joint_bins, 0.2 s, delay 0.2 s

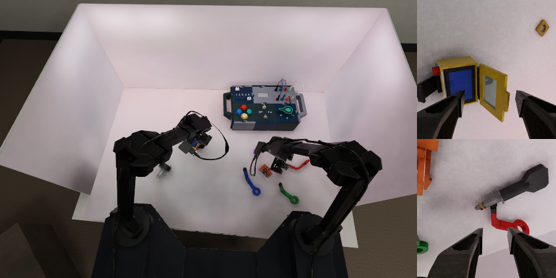R joints 19 21 39 -39 52 -9, 284 -295 57, -4 -54 -84, 88 -41 22, 26. L joints -33 28 14 31 53 156, 391 143 75, 20 36 -91, 45 80 41, 56. Camera -13 37 922, 42 2 -91, 4 -100 -1

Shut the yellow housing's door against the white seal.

122 137 131 117 117 135 95 119 130 126 126 131 121 203
